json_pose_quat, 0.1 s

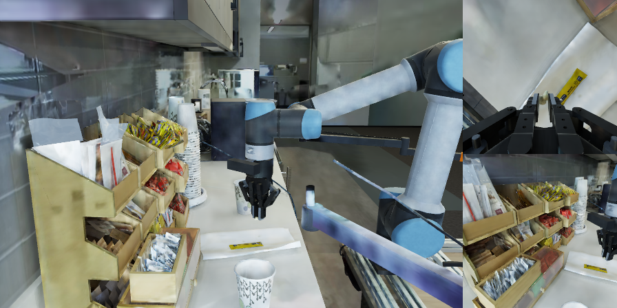R 415 94 135, 0 0 -100, 77 -64 -1, 13. Camera 432 1108 542, 6 -97 -23, -100 -6 0
{"arm": {"position": [0.415, 0.094, 0.135], "rotation": [0.002, -0.905, -0.426, 0.001], "gripper": 0.013}}

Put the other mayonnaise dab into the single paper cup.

{"arm": {"position": [0.419, 0.219, 0.154], "rotation": [-0.001, -0.912, -0.410, 0.001]}}
